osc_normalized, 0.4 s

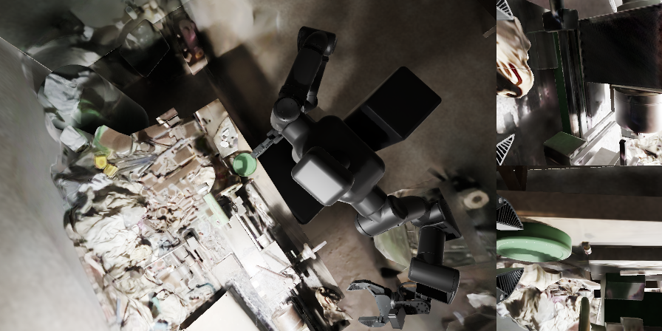R 121 -233 36, 95 -2 -33, 32 -5 94, 43. L 264 428 230, 74 -33 -58, -39 -92 2, 108. Camera 282 -90 1292, -9 -10 -99, -74 67 0

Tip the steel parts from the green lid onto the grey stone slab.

[-0.053, 0.002, 0.006, -0.005, -0.002, -0.002, 0.11, 0.000, 0.000, 0.000, 0.000, 0.000, 0.000, -1.00]
